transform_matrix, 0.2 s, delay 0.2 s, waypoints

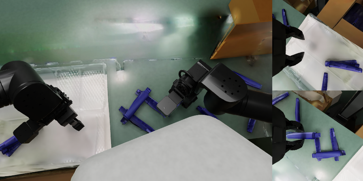R 335 -170 64, 0 0 -100, 81 59 0, 34. L 312 232 77, 1 0 -100, 81 58 1, 58. Camera 144 21 869, 30 -4 -95, -13 -99 0
right matrix: -0.592 0.806 0.001 0.335 0.806 0.592 0.002 -0.170 0.001 0.002 -1.000 0.064; gripper: 0.034
left matrix: -0.584 0.812 0.008 0.312 0.812 0.584 -0.001 0.232 -0.006 0.006 -1.000 0.077; gripper: 0.058

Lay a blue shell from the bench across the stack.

right matrix: -0.614 0.790 0.001 0.313 0.790 0.614 0.001 -0.142 0.000 0.002 -1.000 0.064; gripper: 0.000
left matrix: -0.573 0.820 -0.002 0.301 0.820 0.573 -0.004 0.304 -0.002 -0.004 -1.000 0.087
